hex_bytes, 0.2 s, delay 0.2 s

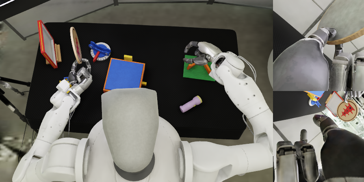R 221 946 478, -66 74 10, -21 -5 -98, 30, tips -43 -77 199, -40 -114 199, -22 -79 98, -2 -81 91, 17 -86 81. L -273 1005 488, -15 -37 92, 99 2 17, 8, tips -38 88 190, -39 104 191, -24 80 97, -4 80 92, 15 86 82. Camera 1218, 0 95 31, 100 0 0

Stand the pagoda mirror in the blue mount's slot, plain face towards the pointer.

6AD7669B37086948BCAA28008008008008008008008008008008008008008008007B98D988A7B39F5AC4FFF800800800800800800800800800800800800800800800
